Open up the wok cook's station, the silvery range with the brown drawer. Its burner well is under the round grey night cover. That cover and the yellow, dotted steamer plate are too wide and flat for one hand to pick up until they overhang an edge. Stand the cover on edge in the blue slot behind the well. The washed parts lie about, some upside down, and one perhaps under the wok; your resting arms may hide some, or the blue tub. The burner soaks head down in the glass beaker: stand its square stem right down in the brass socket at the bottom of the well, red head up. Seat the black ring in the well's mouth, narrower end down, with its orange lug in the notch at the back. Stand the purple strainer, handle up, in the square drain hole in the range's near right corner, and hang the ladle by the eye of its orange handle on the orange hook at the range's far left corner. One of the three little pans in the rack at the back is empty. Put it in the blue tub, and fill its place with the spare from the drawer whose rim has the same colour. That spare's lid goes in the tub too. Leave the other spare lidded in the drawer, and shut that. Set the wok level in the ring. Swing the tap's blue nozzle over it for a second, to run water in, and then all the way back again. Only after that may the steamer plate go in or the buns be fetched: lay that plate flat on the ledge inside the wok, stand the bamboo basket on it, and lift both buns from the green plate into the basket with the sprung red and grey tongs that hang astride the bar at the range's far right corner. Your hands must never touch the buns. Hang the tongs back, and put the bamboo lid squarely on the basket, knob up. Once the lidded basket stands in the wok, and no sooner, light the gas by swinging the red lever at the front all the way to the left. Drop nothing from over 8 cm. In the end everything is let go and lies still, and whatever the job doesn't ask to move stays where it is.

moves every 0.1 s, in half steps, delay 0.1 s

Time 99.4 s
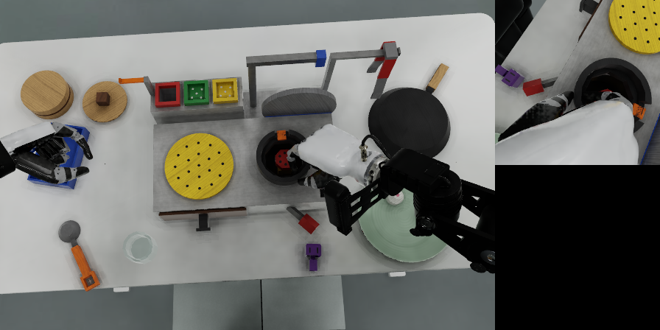C573 R516691303455588482449492585008e607643250 L432667303581556483500528596018e380619221

R502498504 L463482536538524561500
R502498502 L466482534538524559500
R500498502 L466486532536524557500
L464486532534522557500
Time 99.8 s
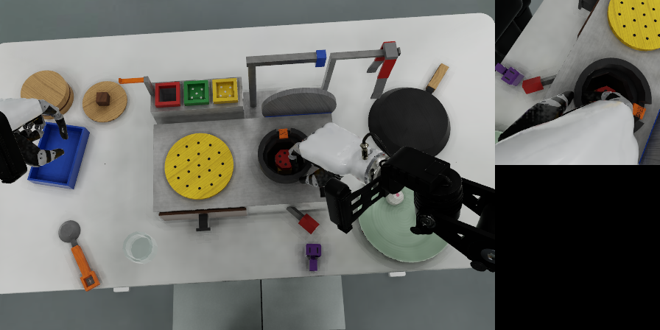C573 R516691303456588482449492586008e607642250 L421664311539592495512500599018e381617223

L477490520523516540500
L489492511516510525500
L496496506507506513500
hold
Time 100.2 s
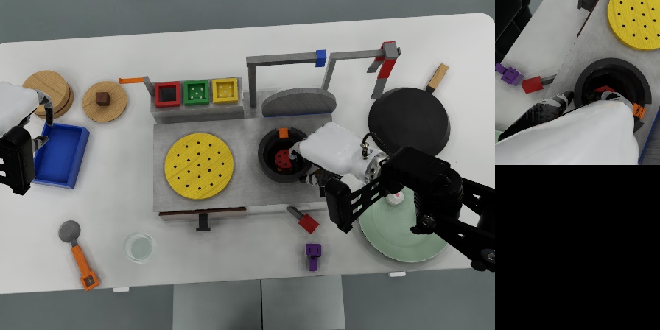C573 R516691304456588482449492586008e607642250 L417663314519598504520492598018e381616223

hold
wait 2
R500502500
R500506502502500502497
R500512500
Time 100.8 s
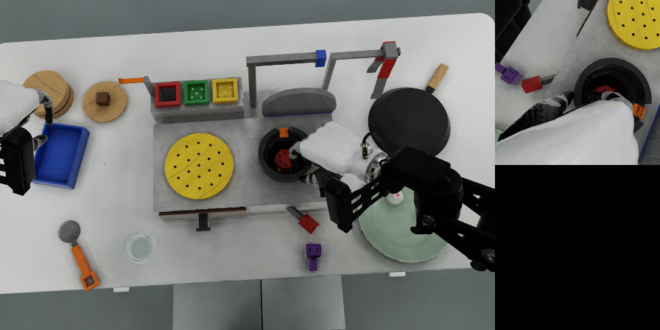C573 R516691304456588483449491586008e607643250 L417663315518598504521492597018e381616223

R502520498
R500520498
R500518498
R500516496
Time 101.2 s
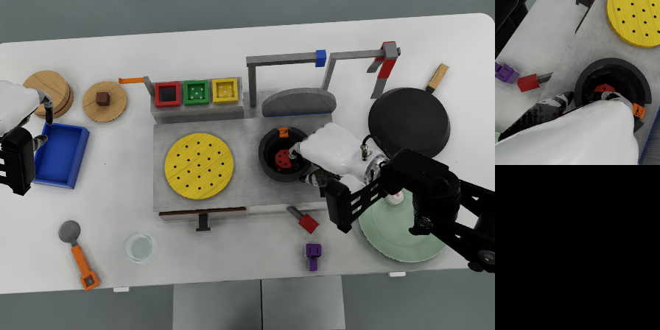C573 R516694304455588484449490586008e607644250 L417663315518598504521492597018e381616223

R500512496
R500508496500500500516
R500506496500500500516
R500504496500500500512
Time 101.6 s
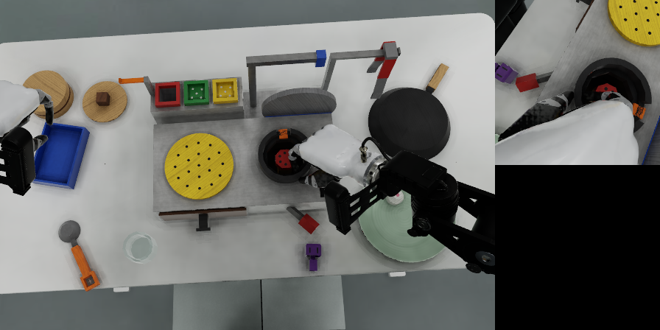C573 R516695304455588484449489586013e607644250 L417663315518598504521492597018e381616223

R500504498
R502506498
R502504498
hold
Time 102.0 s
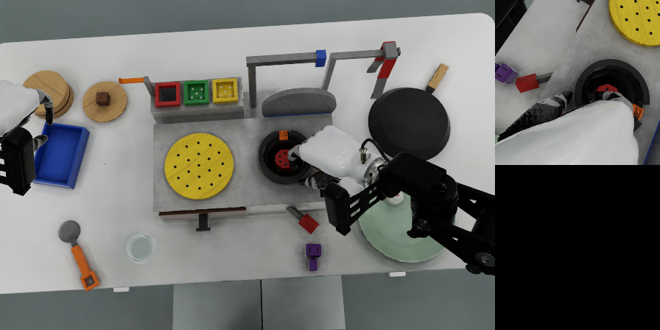C573 R516695304455588484449489586014e607644250 L417663315518598504521492597018e381616223

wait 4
R504490502 L523510492502508502500
R508478505 L545518481504516502500
R518462507 L574532469502526502505
R525454510502502498500 L589540462502532504505
